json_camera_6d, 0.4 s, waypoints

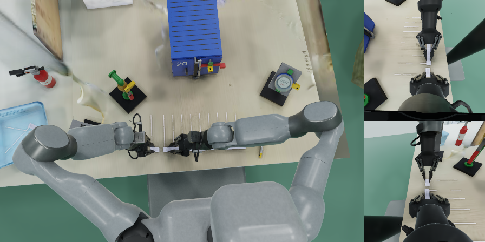R -55 121 1486, -64 23 73, -6 -96 26, 19. L -119 120 1481, 37 22 90, 5 96 -26, 19. Camera 1492, 0 -20 -98
{"right": {"position": [-0.055, 0.121, 1.486], "rotation": [-0.769, -0.124, -0.627, -0.056, -0.964, 0.259], "gripper": 0.019}, "left": {"position": [-0.119, 0.120, 1.481], "rotation": [0.926, -0.144, -0.349, 0.053, 0.965, -0.257], "gripper": 0.019}}

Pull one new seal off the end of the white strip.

{"right": {"position": [-0.053, 0.121, 1.485], "rotation": [-0.769, -0.112, -0.629, -0.063, -0.967, 0.248], "gripper": 0.034}, "left": {"position": [-0.122, 0.114, 1.452], "rotation": [0.925, -0.149, -0.350, 0.061, 0.966, -0.250], "gripper": 0.000}}
